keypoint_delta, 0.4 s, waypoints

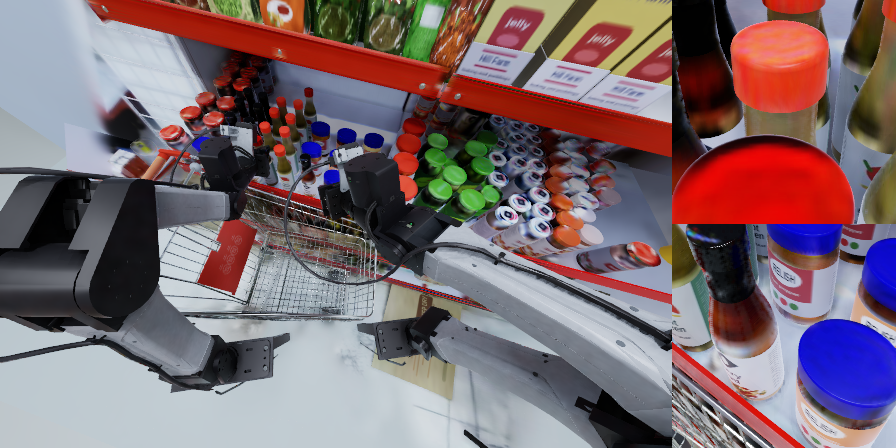R 23 364 287, -35 51 79, 91 0 41, 72. L -197 418 453, 14 23 96, 99 -1 -14, 37. Camera 555, 5 89 45, 100 -6 0

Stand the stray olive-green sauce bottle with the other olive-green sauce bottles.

R500500500496500498505500502 L501493506460488509532487498
